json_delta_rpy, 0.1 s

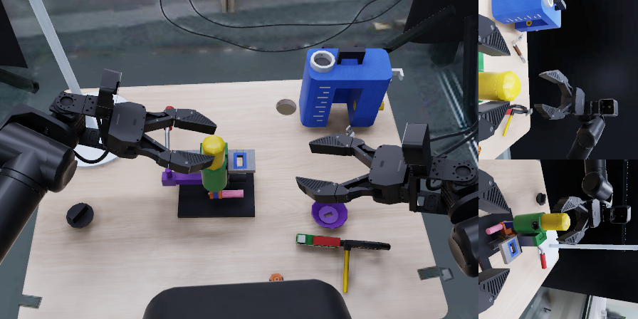R 458 -141 186, 39 85 -34, 91 -42 0, 73. L 498 25 204, -8 -96 -26, -100 9 0, 61. Camera 19 0 906, 54 -3 -84, -5 -100 0

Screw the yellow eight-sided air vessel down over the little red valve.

{"right": {"grip": 0.69}, "left": {"position": {"x": -0.2, "y": 0.0, "z": 0.0}, "rotation": {"roll": 0.0, "pitch": -0.1, "yaw": 5.5}, "grip": 0.58}}
